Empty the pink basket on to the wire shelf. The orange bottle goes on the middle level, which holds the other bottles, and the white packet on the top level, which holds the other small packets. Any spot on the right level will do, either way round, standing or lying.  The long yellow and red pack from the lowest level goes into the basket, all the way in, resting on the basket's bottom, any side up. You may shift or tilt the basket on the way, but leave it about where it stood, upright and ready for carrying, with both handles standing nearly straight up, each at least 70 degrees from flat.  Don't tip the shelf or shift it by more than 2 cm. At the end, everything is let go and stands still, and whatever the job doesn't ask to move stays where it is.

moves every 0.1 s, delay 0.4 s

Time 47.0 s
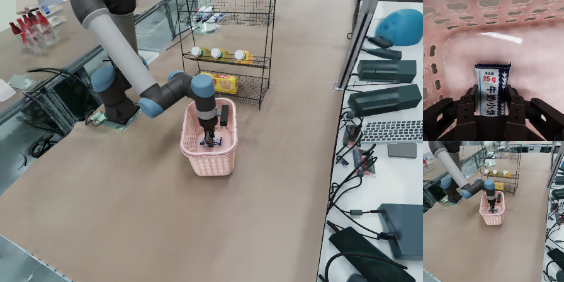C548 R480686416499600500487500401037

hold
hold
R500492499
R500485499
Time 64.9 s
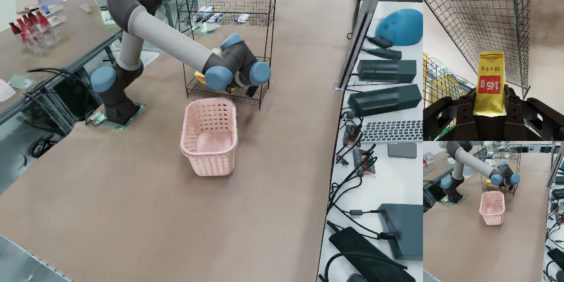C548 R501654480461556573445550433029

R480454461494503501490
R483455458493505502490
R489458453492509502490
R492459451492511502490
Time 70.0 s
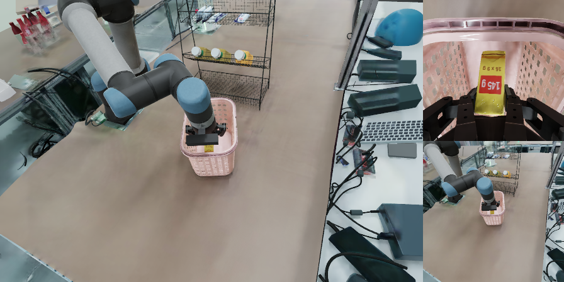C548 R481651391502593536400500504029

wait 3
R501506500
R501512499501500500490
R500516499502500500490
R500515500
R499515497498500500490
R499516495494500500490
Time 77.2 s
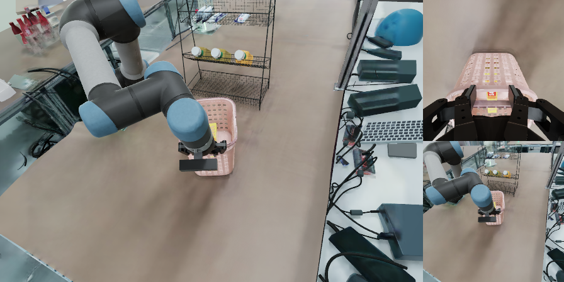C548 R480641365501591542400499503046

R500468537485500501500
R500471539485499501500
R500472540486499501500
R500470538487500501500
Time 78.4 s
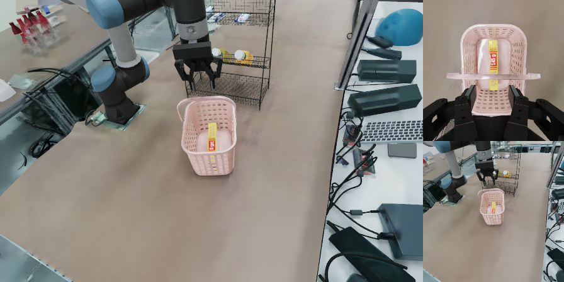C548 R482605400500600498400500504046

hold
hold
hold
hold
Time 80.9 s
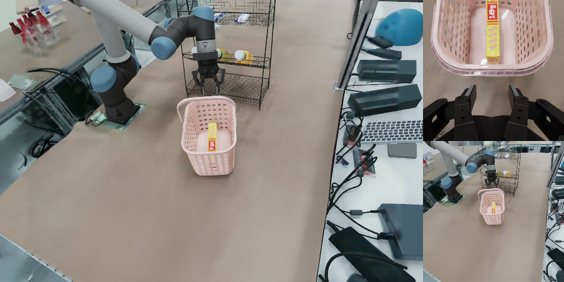C548 R484646448498591458400500504046

R500514490
R500513490
R500509492
R500504493
R500497496
R500493498
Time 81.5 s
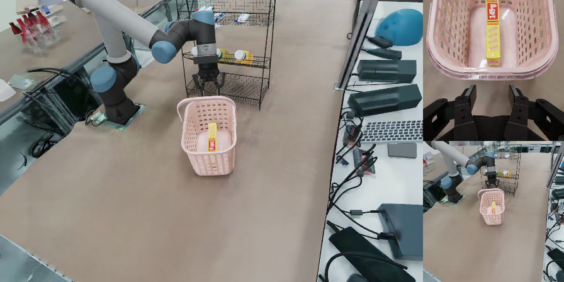C548 R484650445498591458400500504046

R500477498
R501463497
R501454492501500499500
R501454488503500499500
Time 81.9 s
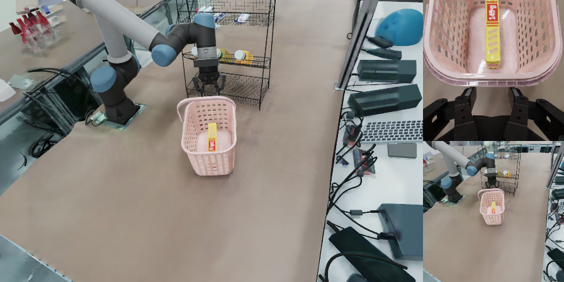C548 R483651443498591458400499504046

R501457482508500499500
R501458479512500499500
R501462474514500498500
R501463471514501498500
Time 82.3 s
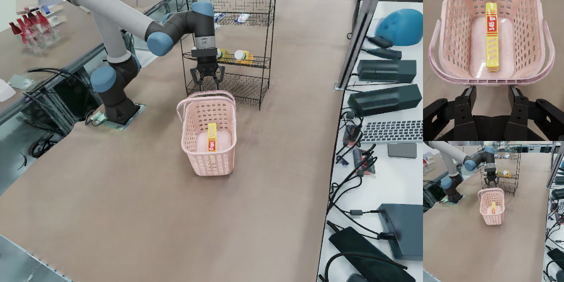C548 R483639442498591458400499503046

R501467467514501499500
R501470465514500499500
R501473464513500499500
R501473464513500498500
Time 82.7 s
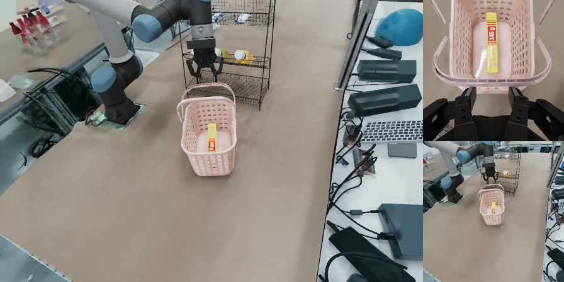C548 R483625434498596471400499503046

R501472464512500499500
R500471464510500499500
R501469466506500499500
R501468467504500499500
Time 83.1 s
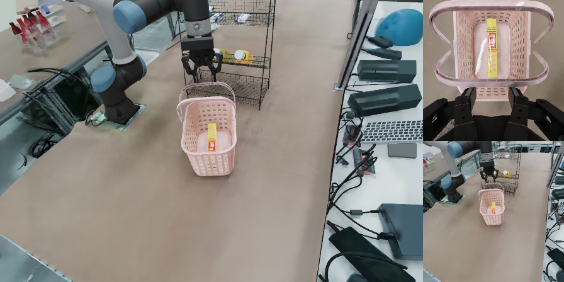C548 R482615422499599488400499504046

R501466470502500499539
R500464471502500499539
R500461476501500499536
R501460478501500499524
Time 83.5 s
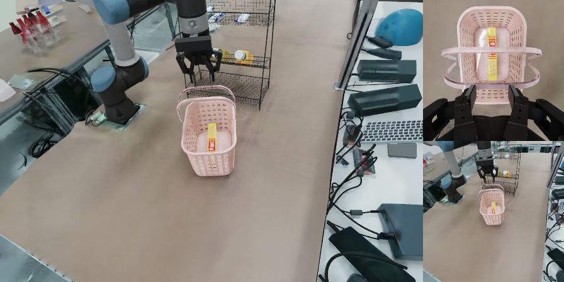C548 R482604409499600498400499504046

R502474487500500500511
R501488494
hold
hold
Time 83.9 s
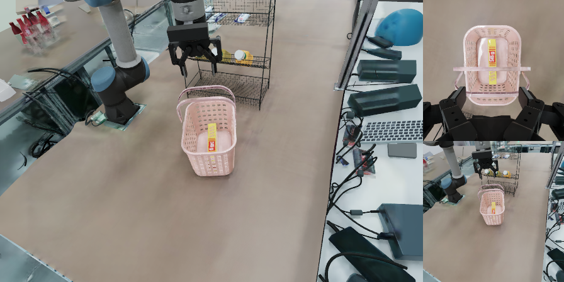C548 R482591399500600500400500503079

hold
hold
hold
hold
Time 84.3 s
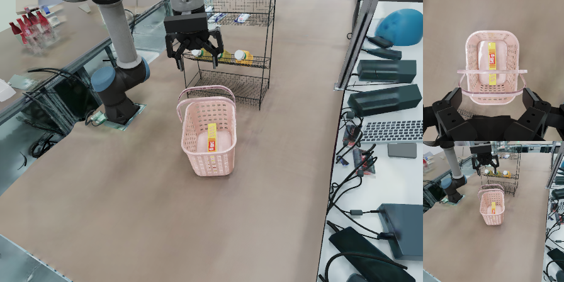C548 R482587397499600500400499503085

hold
hold
hold
hold
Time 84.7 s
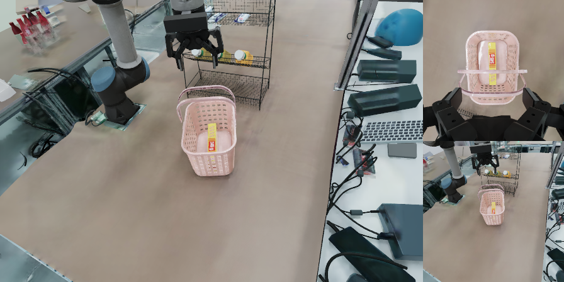C548 R482586397499600500400499503085

hold
hold
hold
hold
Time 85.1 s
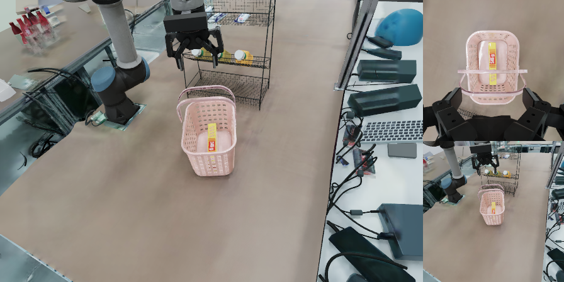C548 R482586397500600500400500503085

hold
hold
hold
hold
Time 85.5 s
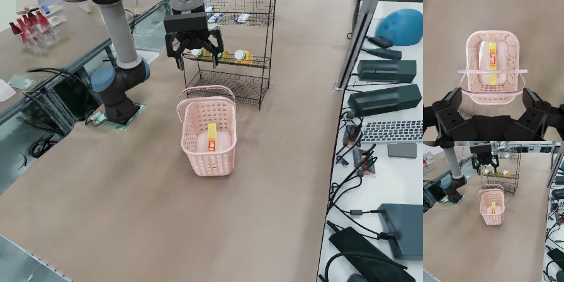C548 R482586397500600500400500503085

done
